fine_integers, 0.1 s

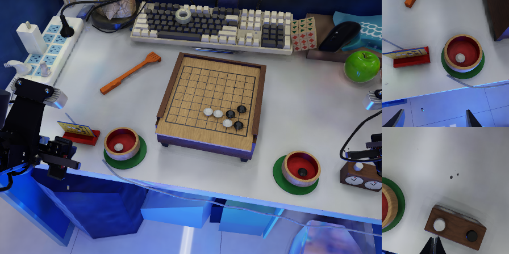R 406 -311 109, 43 10 -90, 23 -97 1, 0. L 328 230 151, 63 -14 -77, -21 -98 0, 49. Camera 75 -28 605, 57 8 -82, 13 -99 0
40631,-31146,10945,-29950,-3526,-6935,0,32804,23022,15093,28697,-2999,10424,4930

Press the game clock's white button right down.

40490,-31199,10387,-29888,-3579,-6734,0,32781,23007,15119,28699,-3001,10421,5030
